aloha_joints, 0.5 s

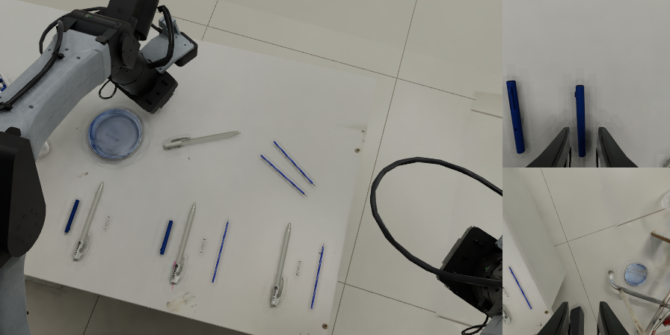R joints -30 84 88 -79 -2 -8, 260 -338 228, 25 -10 -96, -39 -92 0, 20. L joints -4 130 103 -51 6 24, 483 139 33, 20 -12 -97, -48 -88 1, 19. Camera 134 -104 812, 31 7 -95, 22 -97 0
[-0.066, 2.267, 1.803, -0.898, 0.104, 0.421, 0.19, -0.532, 1.472, 1.541, -1.371, -0.038, -0.132, 0.20]

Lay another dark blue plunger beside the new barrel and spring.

[-0.069, 2.296, 1.785, -0.848, 0.092, 0.411, 0.20, -0.532, 1.472, 1.541, -1.371, -0.038, -0.132, 0.21]
